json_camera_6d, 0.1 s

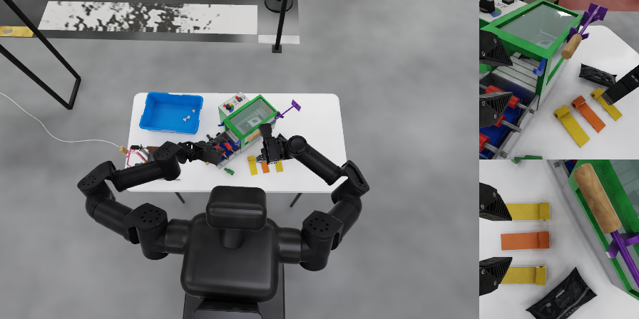R 133 0 1247, -3 18 98, 98 -18 6, 50. L -81 -67 1212, 51 -22 83, -21 90 37, 36. Camera 1294, 0 -36 -93
{"right": {"position": [0.133, 0.000, 1.247], "rotation": [-0.184, -0.968, 0.168, 0.982, -0.176, 0.063], "gripper": 0.050}, "left": {"position": [-0.081, -0.067, 1.212], "rotation": [0.835, 0.365, -0.413, -0.211, 0.904, 0.372], "gripper": 0.036}}

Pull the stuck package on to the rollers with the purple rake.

{"right": {"position": [0.133, 0.000, 1.247], "rotation": [-0.184, -0.969, 0.167, 0.982, -0.176, 0.062], "gripper": 0.051}, "left": {"position": [-0.046, -0.054, 1.201], "rotation": [0.795, 0.240, -0.557, 0.041, 0.894, 0.445], "gripper": 0.037}}
